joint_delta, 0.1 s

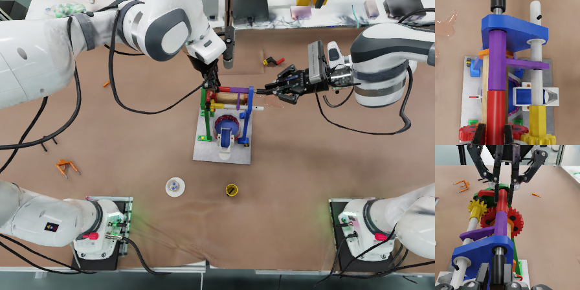R joints 36 -17 -3 -145 86 139 -119, 391 -127 322, 9 87 -48, 100 -9 3, 16. L joints -15 8 -31 -106 -11 120 53, 408 48 315, -9 -25 -96, -99 8 7, 18. Camera -10 28 930, 33 2 -94, 0 -100 -3

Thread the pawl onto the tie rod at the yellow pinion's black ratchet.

R504507504506506503499484 L495496498492509516497482
